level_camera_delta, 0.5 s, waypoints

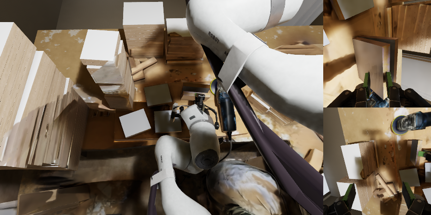R 174 429 453, 11 93 35, -6 36 -93, 88. L 173 727 345, 8 55 83, 6 -83 55, 32. Camera 822, 2 92 38, 100 -2 0

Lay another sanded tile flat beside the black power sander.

R500500500500500500500 L498507495498498500529
